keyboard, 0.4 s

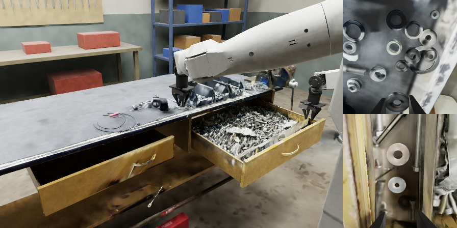R 756 576 1270, 0 100 -1, -58 1 82, 28. L 48 443 1140, 0 100 1, 79 1 -61, 21. Camera 479, 0 40 92, 100 0 0

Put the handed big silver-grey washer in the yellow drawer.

R> s1 x1 L> f2 s1 x6
